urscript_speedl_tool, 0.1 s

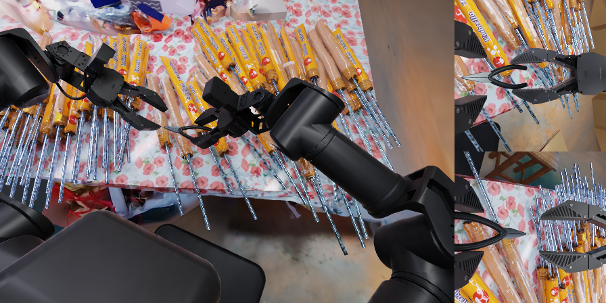R -85 596 314, -70 71 11, 16 1 99, 54. L -185 555 337, 72 67 -16, -21 0 -98, 52. Camera 753, 0 92 39, 100 0 0

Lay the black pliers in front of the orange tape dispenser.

speedl(in_tool([0.000, 0.000, 0.000, 0.00, 0.00, 0.00]), a=5) # right
rq_move(224) # right
speedl(in_tool([0.000, 0.000, 0.000, 0.00, 0.00, 0.00]), a=5) # left
rq_move(130) # left
